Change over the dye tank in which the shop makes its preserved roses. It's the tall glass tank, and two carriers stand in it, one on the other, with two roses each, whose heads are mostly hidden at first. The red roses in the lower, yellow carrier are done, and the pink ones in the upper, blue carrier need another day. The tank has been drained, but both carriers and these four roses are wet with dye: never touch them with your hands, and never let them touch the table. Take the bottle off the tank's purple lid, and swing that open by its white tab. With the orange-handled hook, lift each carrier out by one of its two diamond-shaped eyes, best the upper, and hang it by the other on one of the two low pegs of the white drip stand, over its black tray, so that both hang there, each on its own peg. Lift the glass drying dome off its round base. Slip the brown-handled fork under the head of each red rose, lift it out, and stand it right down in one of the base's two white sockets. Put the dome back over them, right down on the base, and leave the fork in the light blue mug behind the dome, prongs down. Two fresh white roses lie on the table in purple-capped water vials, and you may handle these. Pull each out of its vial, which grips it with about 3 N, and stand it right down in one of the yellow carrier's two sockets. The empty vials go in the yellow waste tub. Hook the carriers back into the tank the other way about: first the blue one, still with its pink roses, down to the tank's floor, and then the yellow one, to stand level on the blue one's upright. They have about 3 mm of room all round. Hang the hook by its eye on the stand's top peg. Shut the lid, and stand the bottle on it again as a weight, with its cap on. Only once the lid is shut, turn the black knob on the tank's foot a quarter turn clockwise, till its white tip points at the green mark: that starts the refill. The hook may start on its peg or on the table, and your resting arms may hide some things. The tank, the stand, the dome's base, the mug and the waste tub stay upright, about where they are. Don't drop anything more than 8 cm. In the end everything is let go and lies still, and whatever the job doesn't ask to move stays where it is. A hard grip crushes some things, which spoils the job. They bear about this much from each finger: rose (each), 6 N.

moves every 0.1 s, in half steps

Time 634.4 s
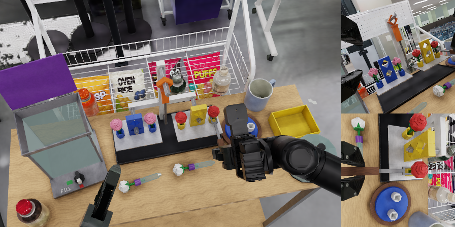C561 R538733348491588546598500518015e618679285 L465705324520526594462591483048e396670205

R498502512
R497498516e498478512
R497500516e497474514
R501498515
R501500504
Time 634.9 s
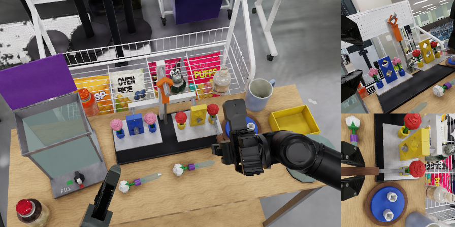C561 R537733351491588546598500518015e618676287 L465705324520526594462591483048e396670205

hold
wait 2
R498488500
R498474500
R498456500
R498446502
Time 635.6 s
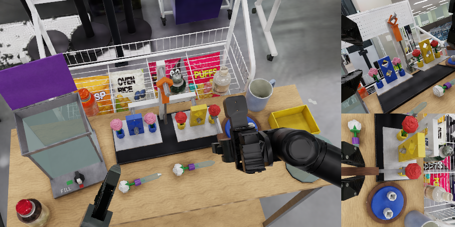C561 R537728350491589545598500518015e618674287 L465705324520526594462591483048e396670205

R514448503502502500490e515458505
R528452504502506500490e527452499
R555474503502512498490
R568494498502514498490
R562506496500512498490
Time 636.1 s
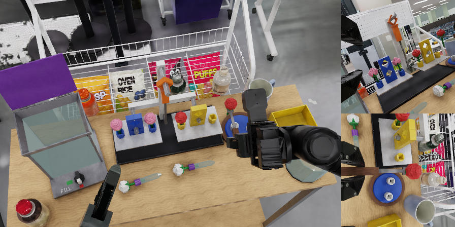C561 R548721350495588547599500510015e626667285 L465705324520526594462591483048e396670205

R552520496500514500490
R550530496500514500490e531490476
R546532495498512500490e529488477
R535526499500510500490
R525524499500508500490
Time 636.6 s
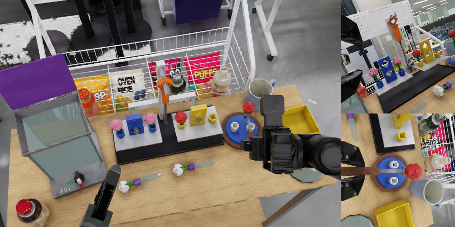C561 R558727350500588547600500499015e632665279 L465705324520526594462591483048e396670205

R519526496500506500490
R515520497500506500490
R515518497
R513514498500504498490
R513514498e505490497
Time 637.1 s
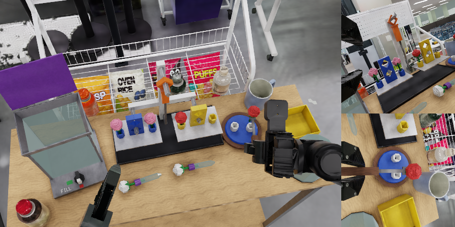C561 R561731350502588547600500496015e633667278 L465705324520526594462591483048e396670205

R511514498500504500490e505488497
R514510501
R508506500
R506504501
hold
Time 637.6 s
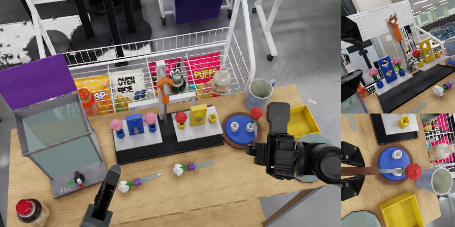C561 R563734349503588547600500494015e634665277 L465705324520526594462591483048e396670205

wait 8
R498510498
R499520494
R498530491
R497530495
R498526498
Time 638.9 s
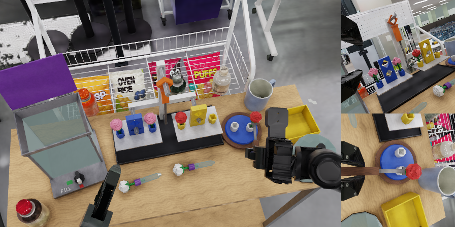C561 R564739349503588547600500494015e634667276 L465705324520526594462591483048e396670205

R496514497
R496512497
R496512499
R498516500
R498516500
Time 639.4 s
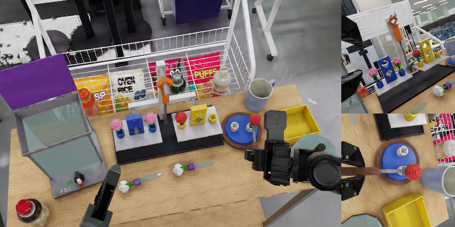C561 R564742349503588547600500494015e634668276 L465705324520526594462591483048e396670205

R496516499
R496512497
R496506497
hold
hold
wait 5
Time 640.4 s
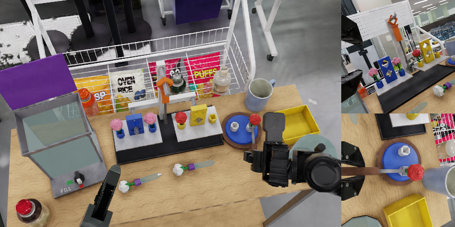C561 R563744349503588547600500494015e634669276 L465705324520526594462591483048e396670205

R497500483
R497498465
R499498443
R500498431
R498500442
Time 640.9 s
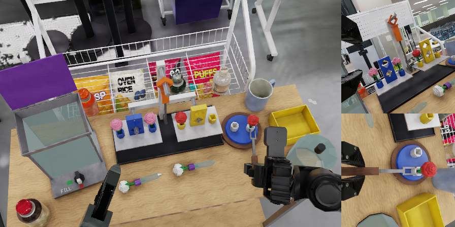C561 R562744337503588547600501494015e637669273 L465705324520526594462591483048e396670205

R482492449
R468480448500496500490
R469484461500494500490
R461480480500492500490
R447470489500492500490
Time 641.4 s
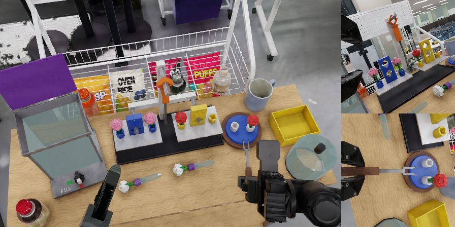C561 R555740328501588547600500497015e635670274 L465705324520526594462591483048e396670205

R434462493502490500490
R457472499502492500490
R456480505502492500490
R443482511502492498490e459492541
R428480512502488500490e449488549
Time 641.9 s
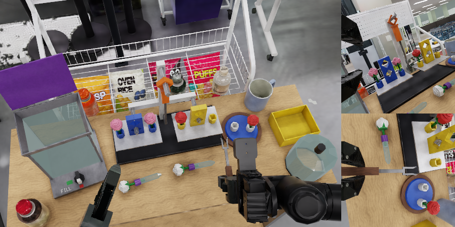C561 R539735328497588547600500506015e626671283 L465705324520526594462591483048e396670205

R436486522502490498490
R438494526502490498490
R438498526502490500490
R459498520
R470498518500496498490e470474525
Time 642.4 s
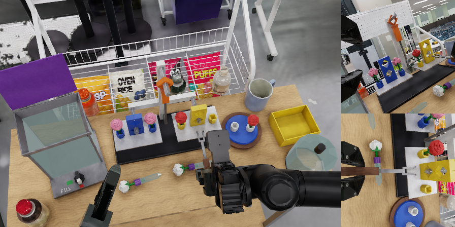C561 R525734332493588548599501513015e614671291 L465705324520526594462591483048e396670205

R468500516500494498490e470468527
R469496520
R478500516500498500490
R482500511
R486500509500496500490e485474513
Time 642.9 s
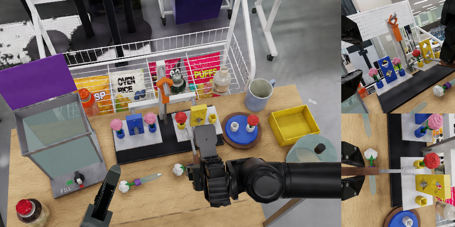C561 R518734335491588547599501517015e608667295 L465705324520526594462591483048e396670205

R486498507e485470513
R491496513
R486498509502498498490
R486500507
R493498507e490476508
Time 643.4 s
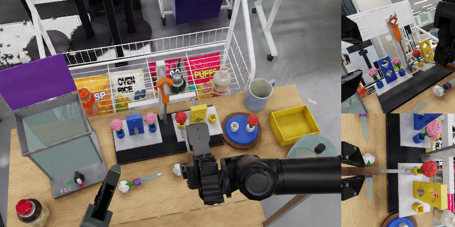C561 R515734337491588548598500519015e605664297 L465705324520526594462591483048e396670205

R499498504e497476505
R501494504
hold
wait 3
R498500512
R495500524500498500490
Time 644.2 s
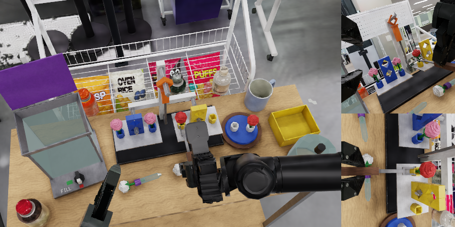C561 R514734338491587548598500519015e604661298 L465705324520526594462591483048e396670205

R496500528
R499498524
R496500520e493480505
R498500512e493478505
R499498514
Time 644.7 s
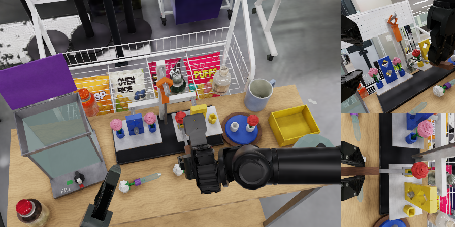C561 R513734343491587548598500520015e602658299 L465705324520526594462591483048e396670205

R499500514
R497500516
R497500516
R498500510
R501500504
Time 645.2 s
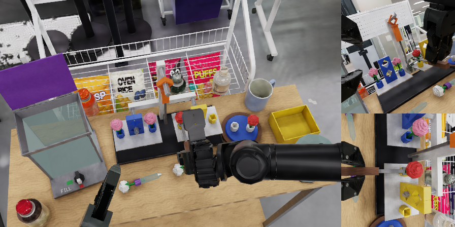C561 R513734346491587548598500519015e601657299 L465705324520526594462591483048e396670205

hold
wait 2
R500486500
R500472500
R501456504
R501448504
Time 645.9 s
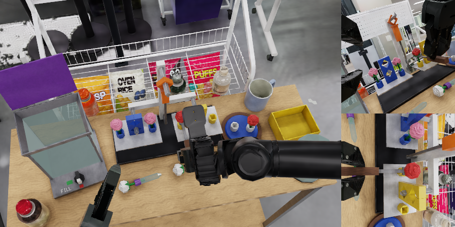C561 R513728346491588547598500520015e602654299 L465705324520526594462591483048e396670205

R502446490
R505448476
R517470457500506502490
R528486444500510502490e531484490
R519500457e518478493
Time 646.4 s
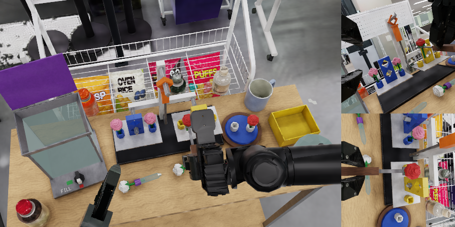C561 R517720337492588547599501516016e607651298 L465705324520526594462591483048e396670205

R538500485502506498490
R563502501502510500490
R549504500500508500490
R544504507500506500490
R558504514500506500490e541482478
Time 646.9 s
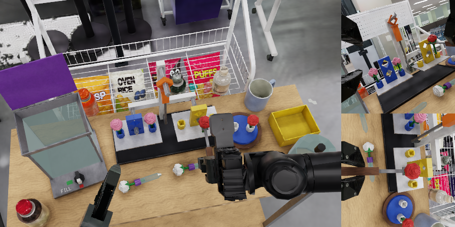C561 R529721337495587548600500510016e615649294 L465705324520526594462591483048e396670205

R562506517500508500490e542480476
R560504516500508500490
R564508517500508500490
R558506518500508500490
R547516522500508500490
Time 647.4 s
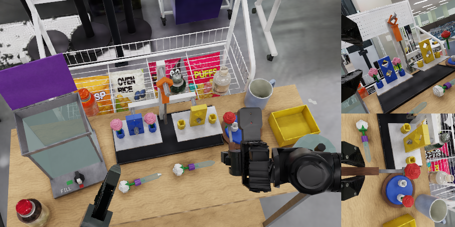C561 R543723341498588548600501503016e625647287 L465705324520526594462591483048e396670205

R543524527500508500490
R540526523500508498490
R523526519
R509528518500504500490
R507526516
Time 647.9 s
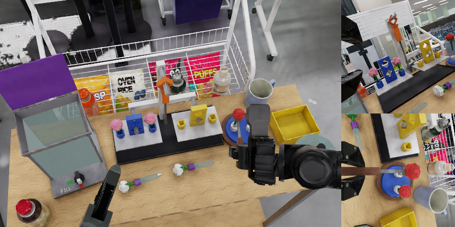C561 R550729346501587549600500498016e627649286 L465705324520526594462591483048e396670205

R505520513500504500490
R504516511
R502514511
R502514509500502500490
R502514509
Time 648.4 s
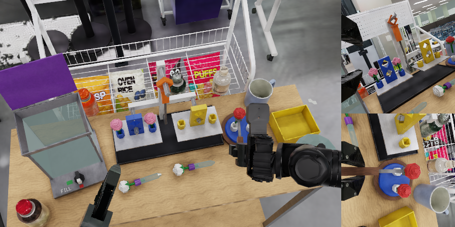C561 R551732349502587549600500497016e626650287 L465705324520526594462591483048e396670205

R502514509500502500490
R503510507
R502504502
hold
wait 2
R498512500
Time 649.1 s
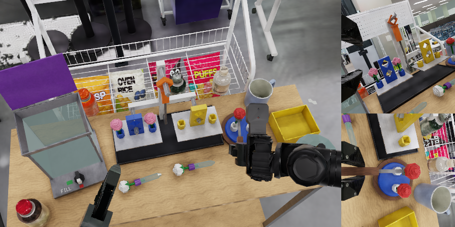C561 R551734350502587549600500496016e625651287 L465705324520526594462591483048e396670205

R496522497
R499532494
R500532498
R500528498
R500516498
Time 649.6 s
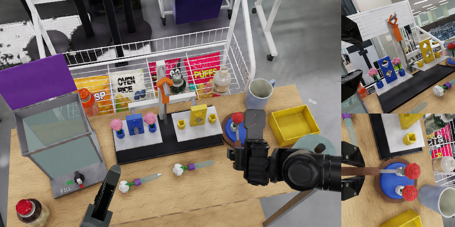C561 R551740349502587549600500496016e624654288 L465705324520526594462591483048e396670205

R500514500
R500514502
R500516500
R500516500
R500516500
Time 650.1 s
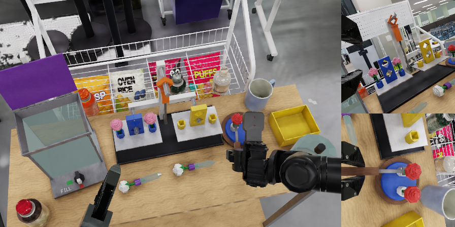C561 R551744350502587549600500496016e624655288 L465705324520526594462591483048e396670205

R500516498
R500508498
hold
hold
hold
R497500483
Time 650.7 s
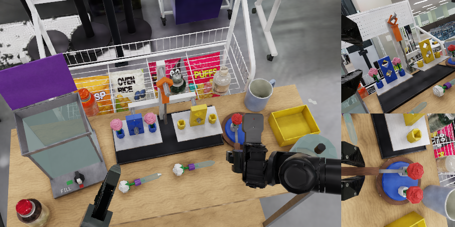C561 R550745349502587549600500496016e624656288 L465705324520526594462591483048e396670205

R497500465
R500500441
R500498429
R498500440
R503488458499490494490
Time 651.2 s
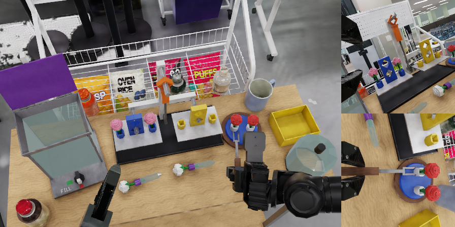C561 R550744336502587549600499497016e627656286 L465705324520526594462591483048e396670205

R509474467501484486490
R511458484502476480490
R513452497503472476490
R517446508505472476490
R515446507505470476490
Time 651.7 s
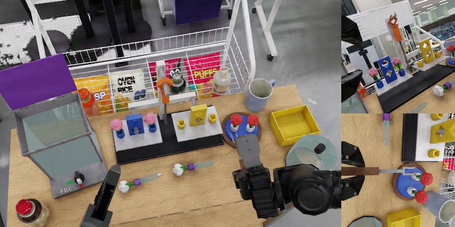C561 R553734333507585551596480520015e627649286 L465705324520526594462591483048e396670205

R516446509505470475490
R516448509503470474490
R516452511503472474490
R517454516505472475490
R519460516505470475490
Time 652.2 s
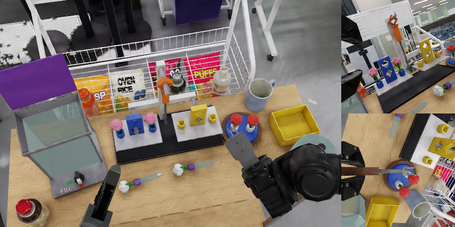C561 R557722335512582556580458543015e625640286 L465705324520526594462591483048e396670205

R521464519503472474490e483448503
R520466522504472472490e479446504
R523464525506472471490
R523470525506472473490
R521474525503472474490
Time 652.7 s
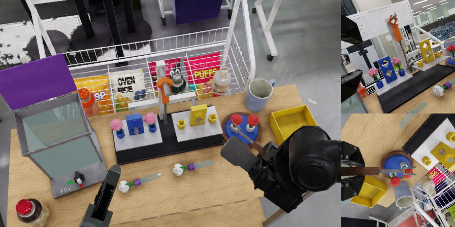C561 R563715340516576563553440560015e621630287 L465705324520526594462591483048e396670205

R523476527504472472490
R525476530504472472490
R525480530504474472490
R522480531506474473490
R522482531504472472490
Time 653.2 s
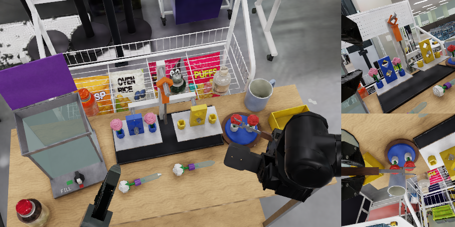C561 R569710348518570570520428567015e618627288 L465705324520526594462591483048e396670205

R523484529504472472490
R521484529504472472490e495478495
R521488527504472472490e498472489
R527482528504472470490
R528488524502474472490
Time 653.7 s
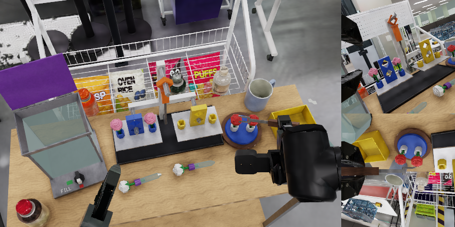C561 R574706357515563576483425564015e618622286 L465705324520526594462591483048e396670205

R528488524504474472490
R530488524504474472490e487436473
R529490526502474470490e475426470
R536484534504474470490
R536490532504476470490
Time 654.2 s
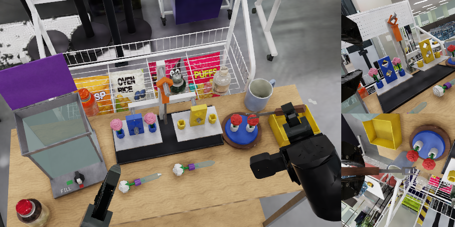C561 R579703365510556582450432553015e615609280 L465705324520526594462591483048e396670205

R536490534504476470490
R533490539504476472490
R536490544504478472490
R534492552504478472490
R531492559504478472490e482496507
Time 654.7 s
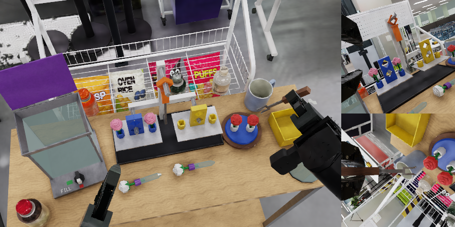C561 R585701376503552585424446535015e607601278 L465705324520526594462591483048e396670205

R529496567505482475490e491512514
R525506568504484480490
R519508559503486484490
R514502552502490488490
R512506543502494490490
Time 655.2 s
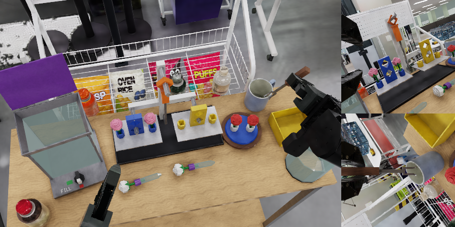C561 R588701391499549587412458523015e605605282 L465705324520526594462591483048e396670205

R508504538504496493490
R506504530501496494490e523526509
R503502525501496496490e534526503
R506500520502498498490
R499500516
